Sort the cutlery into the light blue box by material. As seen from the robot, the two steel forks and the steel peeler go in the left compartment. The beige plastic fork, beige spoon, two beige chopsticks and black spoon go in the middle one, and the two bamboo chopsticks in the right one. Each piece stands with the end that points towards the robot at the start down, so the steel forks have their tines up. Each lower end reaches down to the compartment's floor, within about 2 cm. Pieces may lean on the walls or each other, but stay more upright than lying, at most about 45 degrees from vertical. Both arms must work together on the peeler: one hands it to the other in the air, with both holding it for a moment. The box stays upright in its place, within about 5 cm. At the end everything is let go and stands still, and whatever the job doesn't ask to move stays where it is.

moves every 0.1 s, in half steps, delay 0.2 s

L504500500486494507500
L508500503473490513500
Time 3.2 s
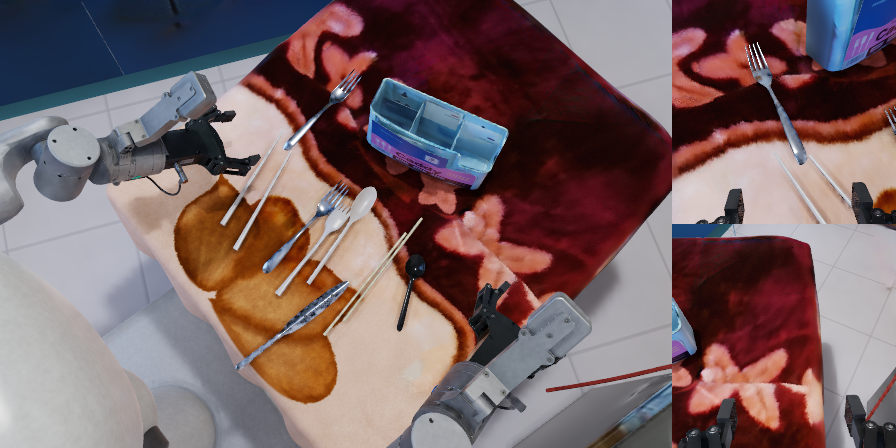C573 R552693286557558558570502429071e465686192 L464729356571558539547502412071e353678290

L518486509470488512500
L518488509471486514500
L520488508471486514500
L521488507470486512500
L519492511471484514500
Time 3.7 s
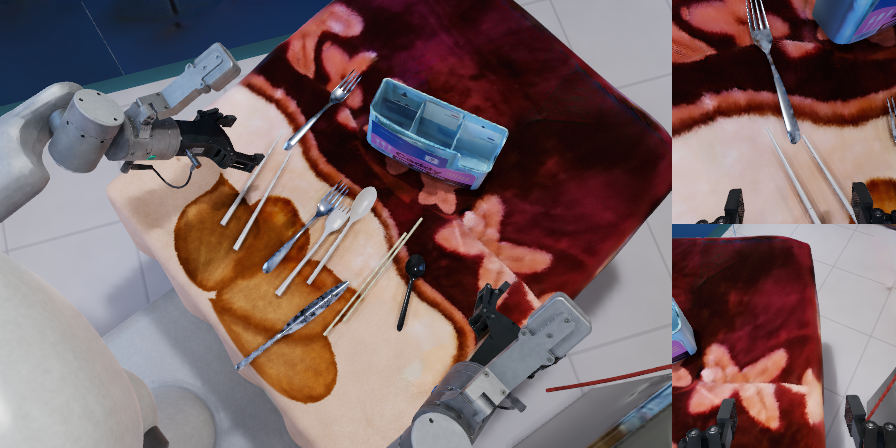C573 R552693286557558558570502429071e465686192 L465730355557577527557486419071e363684293

L516496510473484518500e513502632
L506508508472482529460e526500632
L505514506471478536460e565506602
L504518505478474542460e542482651
L504520503484476541476e511426733
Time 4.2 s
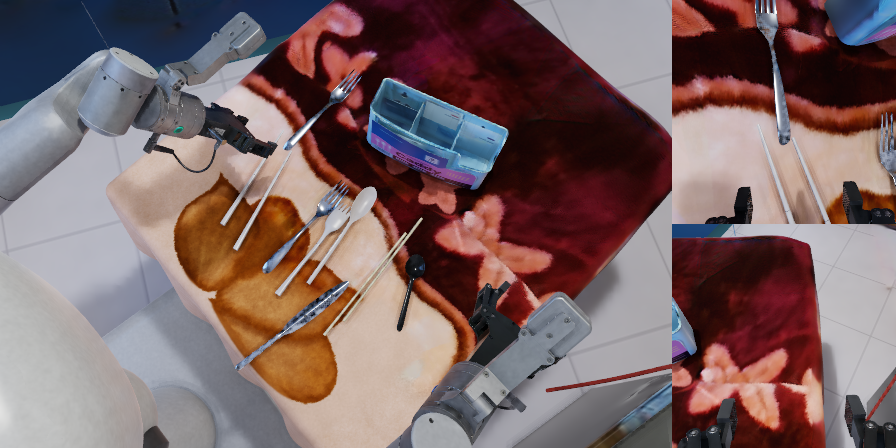C573 R552693286557558558570502429071e465686192 L469729356546587519569478431040e372685312

L491522504493480541487e505392747
L469528518502482541500e518376716
L475522526509486531500e541388652
L496512520511490522500
L504506513507492514500
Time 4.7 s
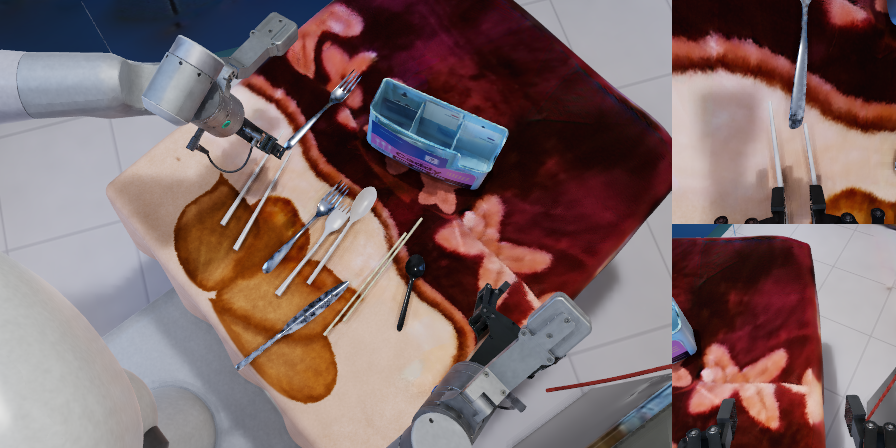C573 R552693286557558558570502429071e465686192 L469734355520596518584493446016e378670348

L503502512505496506500
L502500508e511482514
Le504490509
hold
hold
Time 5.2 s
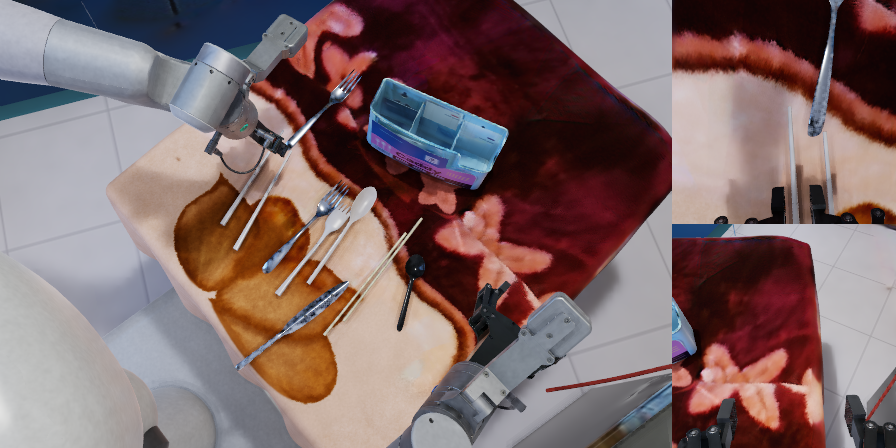C573 R552693286557558558570502429071e465686192 L470734357513597522586500449016e385660359

hold
L498526501
L498546501
L496540495
L498532496e512492507
L502530499e515490508
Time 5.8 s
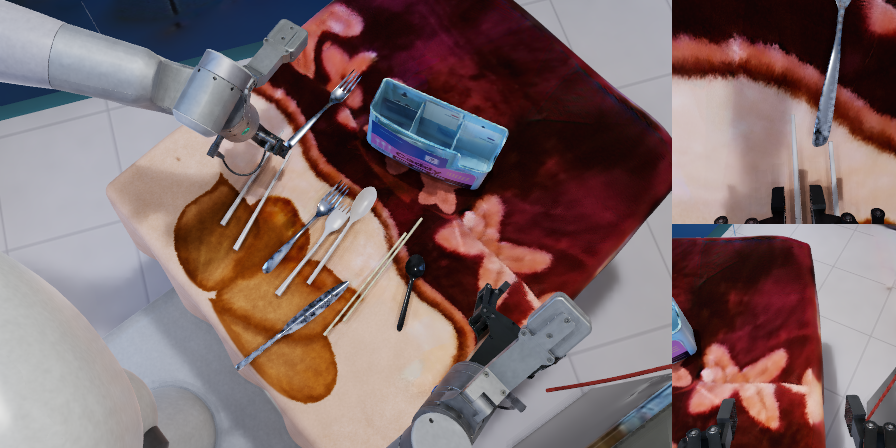C573 R552693286557558558570502429071e465686192 L470740357513597522586500449016e386661358

L500528504
L501522502
L501518497
L499516498
L501516497e512490507
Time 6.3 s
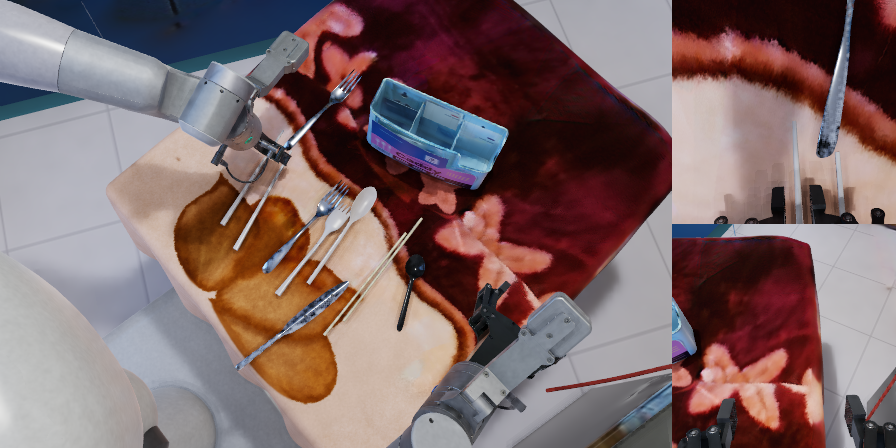C573 R552693286557558558570502429071e465686192 L470747358513597522586500449016e388660359

L501514497e513488509
L501510502
L501510502
L500508500
L499504498
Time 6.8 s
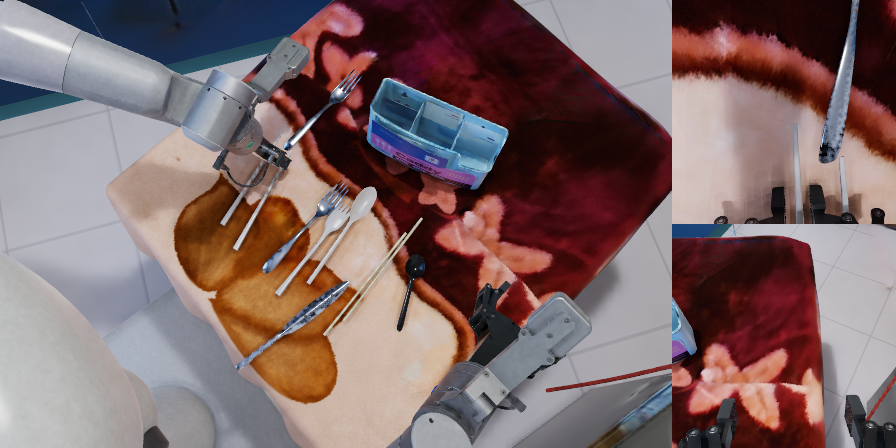C573 R552693286557558558570502429071e465686192 L470750358513597522586500449016e389659360

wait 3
L501502497
L502504499
L502502499
hold
hold
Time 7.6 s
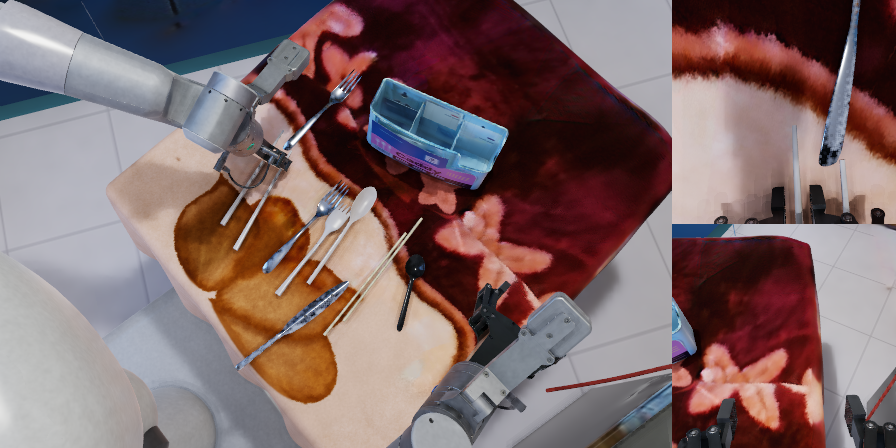C573 R552693286557558558570502429071e465686192 L470751358513597522586500449016e390660359

hold
L500502500
L500504500
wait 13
L497504499499500503492
L497506499499500503492
L496504502500500500488
L498502501500500500494
hold
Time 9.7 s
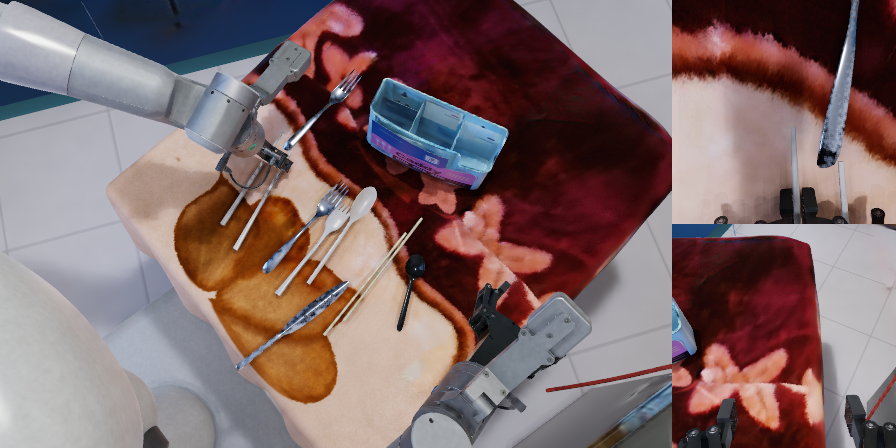C573 R552693286557558558570502429071e465686192 L470751357513597521586500449004e390660359

hold
hold
L500480500
L500460500
L505446502
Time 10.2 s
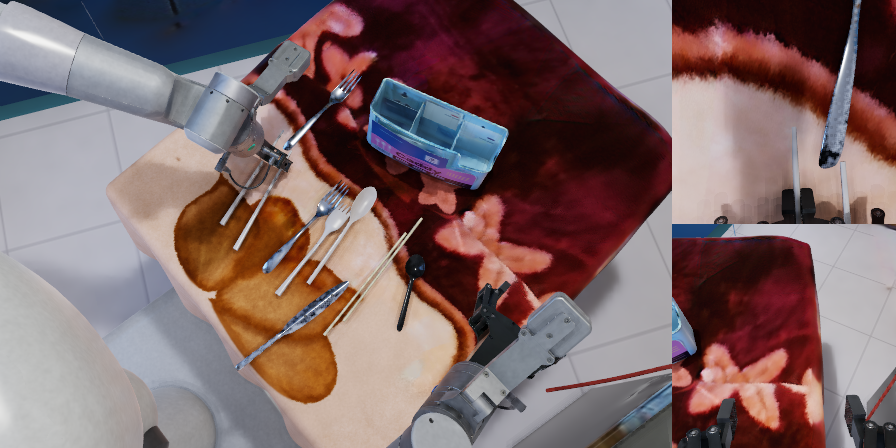C573 R552693286557558558570502429071e465686192 L469751357512597521586501449004e390659360

L507444501e498470519
L507466501e501476515
L507484505
L503496501
L503496501
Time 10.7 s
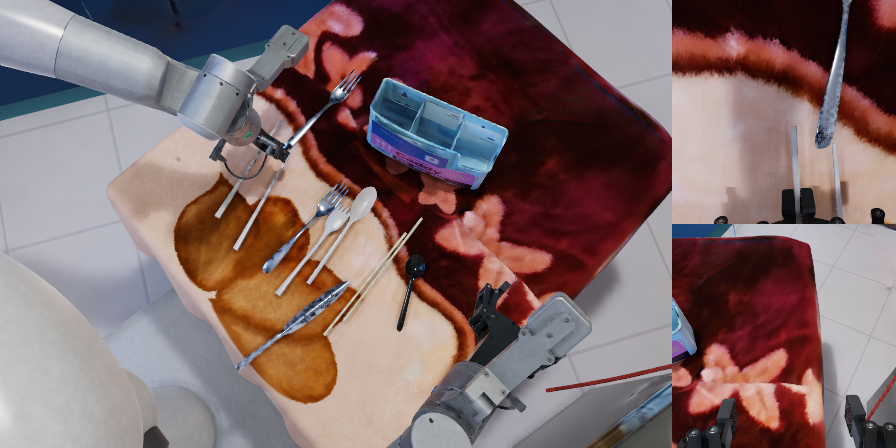C573 R552693286557558558570502429071e465686192 L470742357512597521586501449004e389655362

L504496498
L504496498
L504498498
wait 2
L525474501510504488497
L547450501521508479497
L556440497524510473497
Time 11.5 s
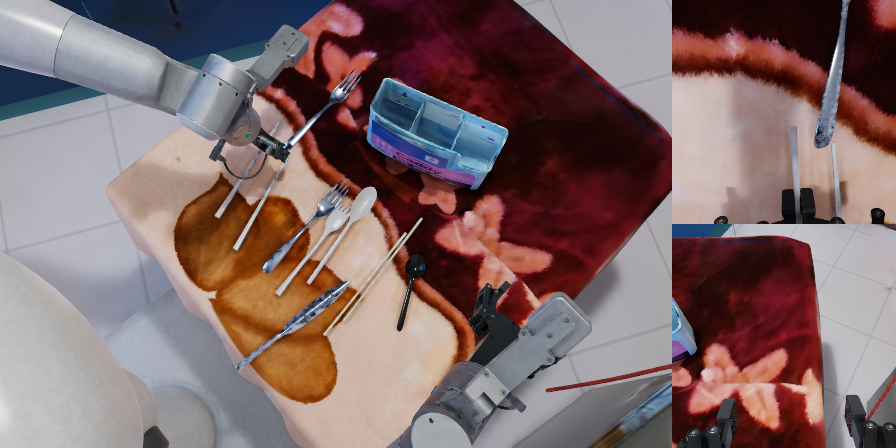C573 R552693286557558558570502429071e465686192 L472740358516596524585499448004e389655362

L554442496525510474497
L554442496524512475497
L556442495524512475497e513492505
L556442495523510473497
L556442495524510473497
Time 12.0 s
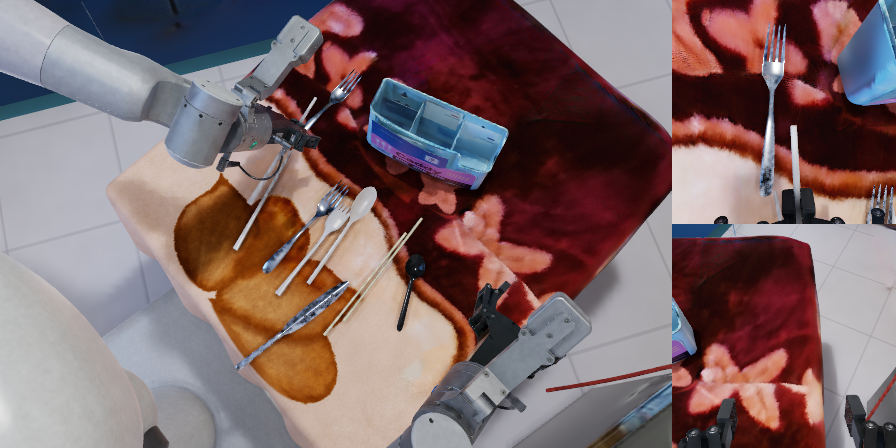C573 R552693286557558558570502429071e465686192 L486724359540581543579492440004e390654363

L556442495525510474497
L555444493524512475497
L556442495524512475497
L554444496524510475497
L555444498524510475497
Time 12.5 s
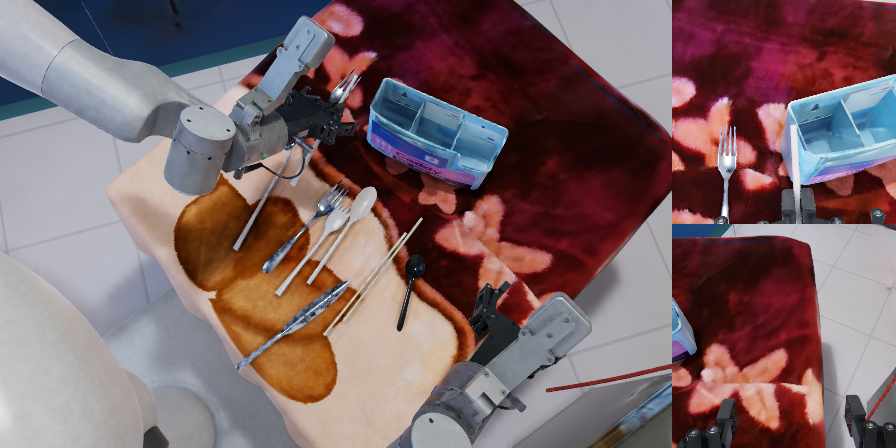C573 R552693286557558558570502429071e465686192 L501709359562557554571489430004e394655363

L553446499525510474497
L555446500525510474497e515522486
L557450499524510475497e515526481
L557456503522508476497
L559456502524508475497
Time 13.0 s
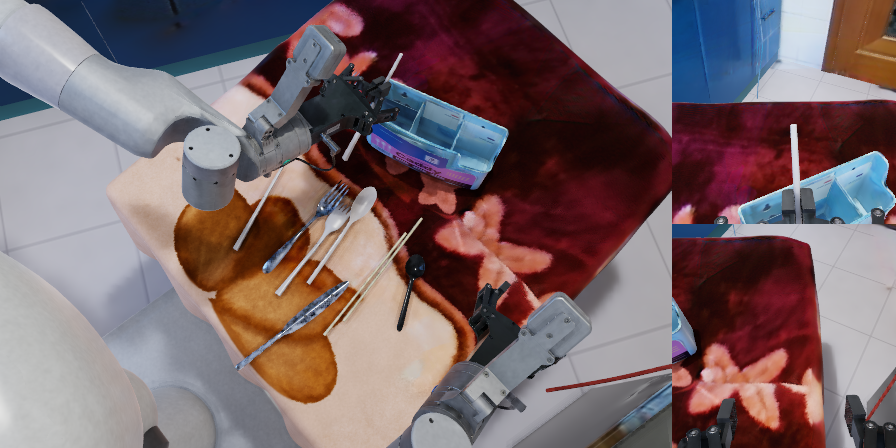C573 R552693286557558558570502429071e465686192 L516693358578527557561490421004e399657360

L566468503524508477497
L571482503521508479497
L554492505515504486497e532524473
L544520503513502489497e530532465
L544550503509502491497
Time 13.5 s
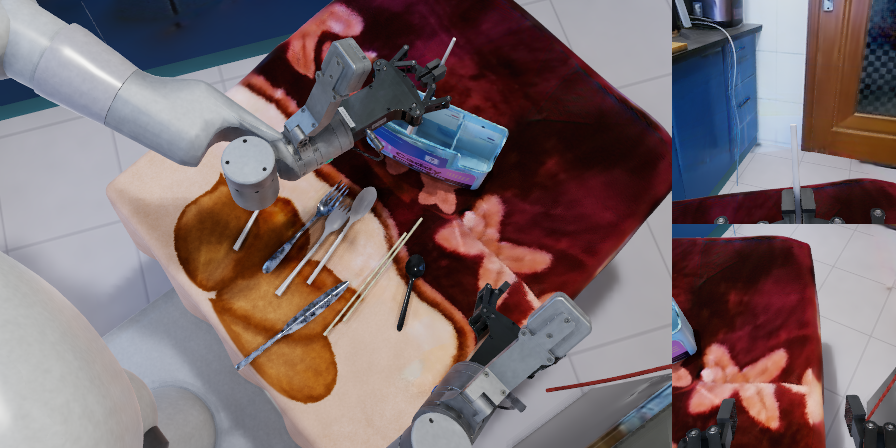C573 R552693286557558558570502429071e465686192 L532684359585499553553494415004e408662355

L540556500508502494497
L521562498
L507572496
L502568495
L504564498496500502497
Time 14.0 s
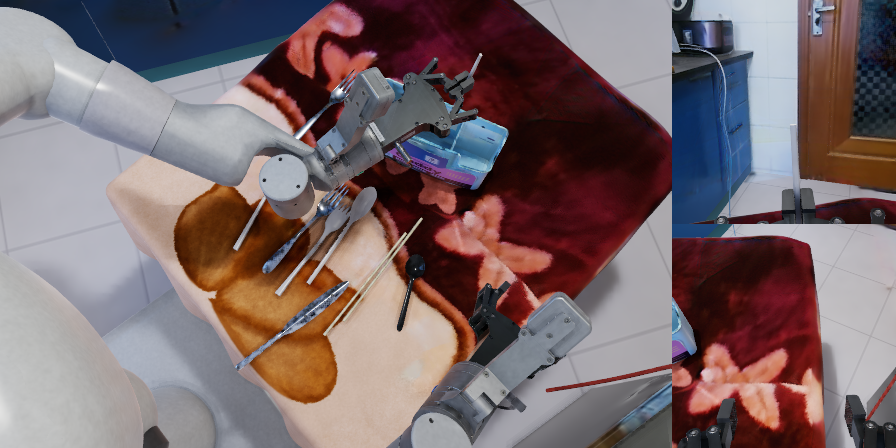C573 R552693286557558558570502429071e465686192 L539697359585492552551496414004e416668347

L503560501495500503497
L501556502
L501536502e501518475
L502530504495500503497e498514481
L500532509491498504497
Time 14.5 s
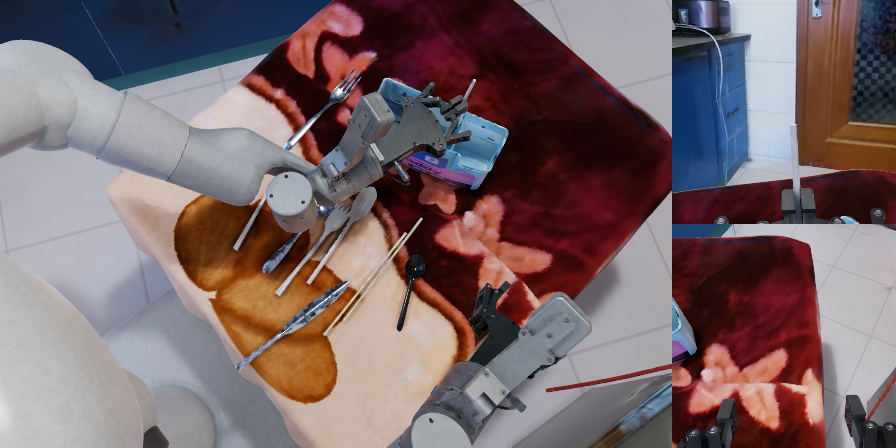C573 R552693286557558558570502429071e465686192 L541709358586493551551495414004e419672340

L500528509492498506497
L501522506494500505497
L501518506
L501518506496498502497
L500518504495498503497
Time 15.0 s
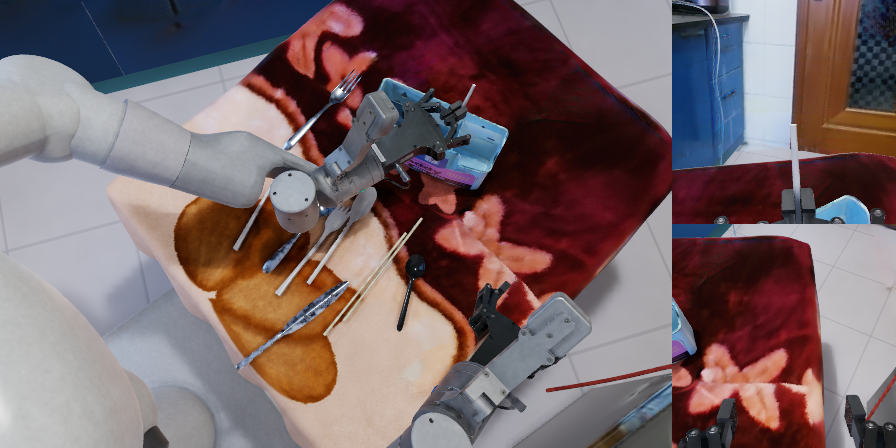C573 R552693286557558558570502429071e465686192 L541715360586499551551491414004e419674338

L502516504495500503497
L500514504
L499508503
L498506501
L498504501
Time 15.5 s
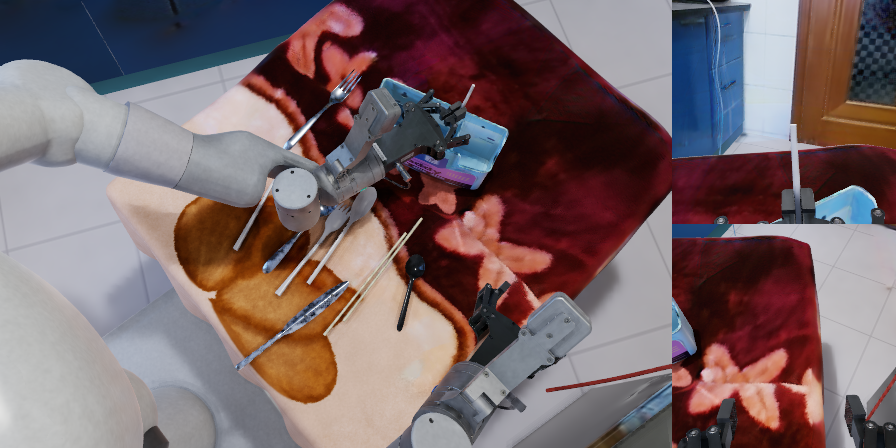C573 R552693286557558558570502429071e465686192 L541718361586502551551489415004e419674337

L498504501
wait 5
L500500500500500500516
L500500500500500500516
L500500500500500500513
hold
hold
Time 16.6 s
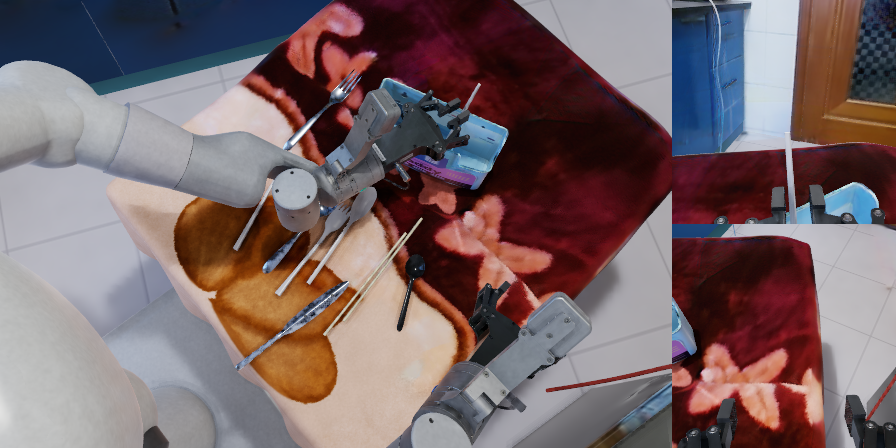C573 R552693286557558558570502429071e465686192 L541718361586502552551489415018e418674337

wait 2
L475492485
L449486469
L436486460499500503500
L460492473
L460498477493500508500
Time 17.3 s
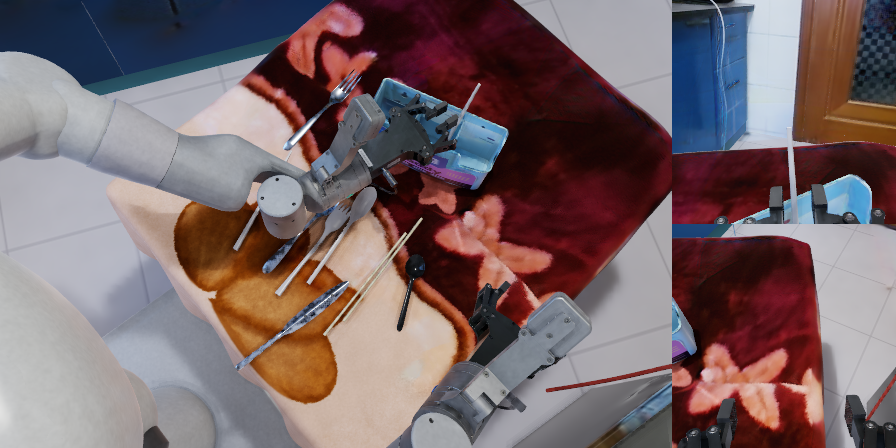C573 R552693286557558558570502429071e465686192 L533716357585502553553490416018e413674341

L442502477486496516500
L442504477485496514500e443502516
L449508482484494517500e452502510
L446518491478490524500
L445516491475490526500
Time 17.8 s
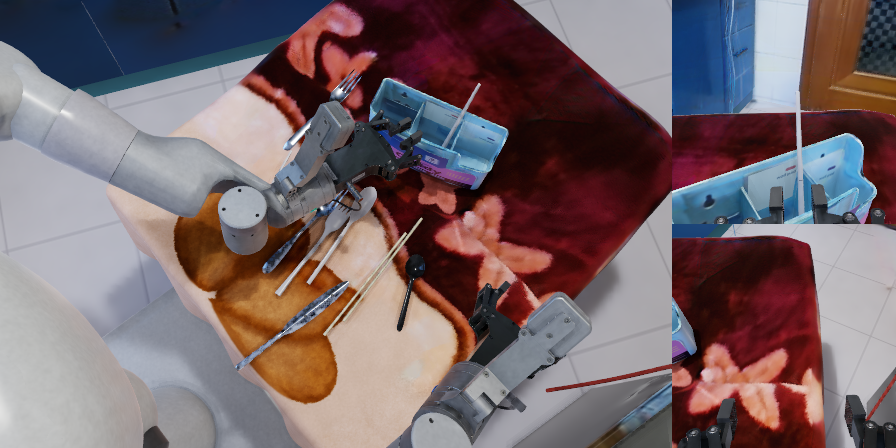C573 R552693286557558558570502429071e465686192 L521717352582518555557487419018e402674346

L446514491476490525500
L447516492476490525500
L450516493476490525500
L449516496476490525500e470502499
L449516496476490525500e472506493
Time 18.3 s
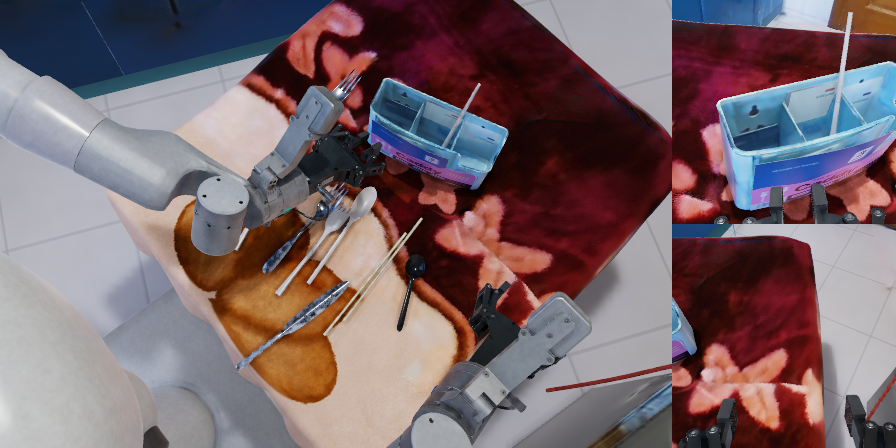C573 R552693286557558558570502429071e465686192 L507723350568549555569485429018e394672348

L447522497475490526500
L451520500476490525500
L453520503478490524500
L453520503476490525500
L452522506476488525500
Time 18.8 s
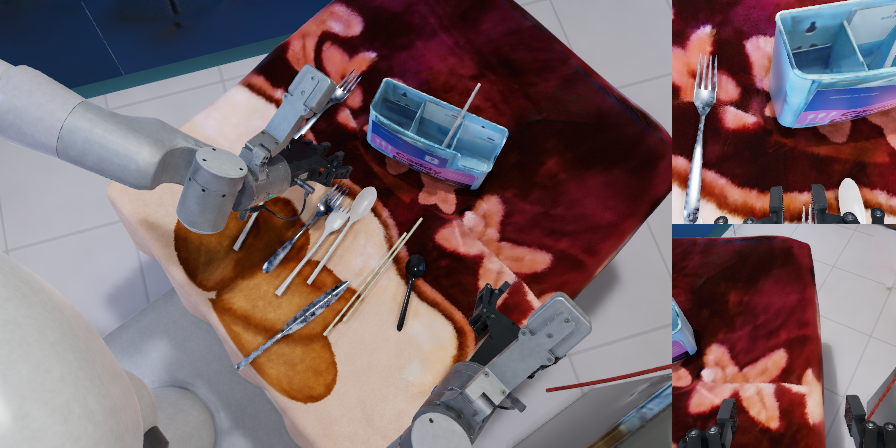C573 R552693286557558558570502429071e465686192 L493729348548575546578488439018e390672349

L455522508478488524500
L459522511480490523500
L466518512483492520500
L472514511487494515500
L486506511495496509500e513466531
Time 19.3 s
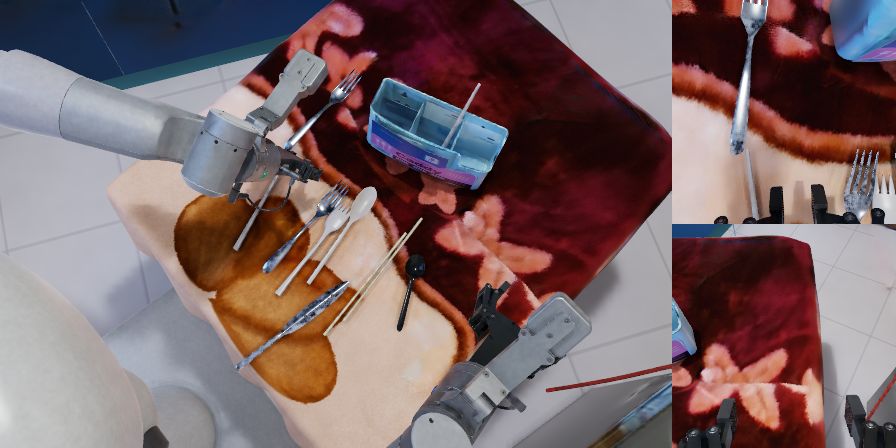C573 R552693286557558558570502429071e465686192 L482736348526591531585493448018e390670351

L487504511497498508500e512472525
L488506508495498509500
L486508507493496508500
L486506507495498507500
L486506507495498507500
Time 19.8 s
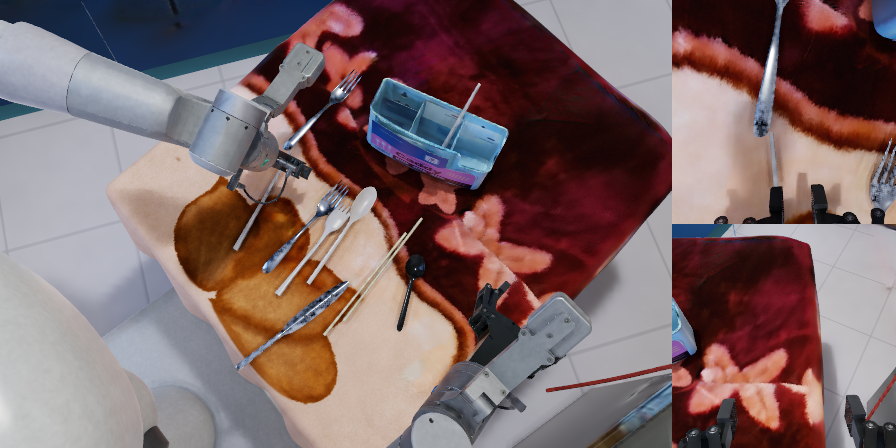C573 R552693286557558558570502429071e465686192 L478738349518595526587497451018e392664356

L487506506495498507500e511474519
L487506506496498506500e512472521
L495502512
L498500505
hold
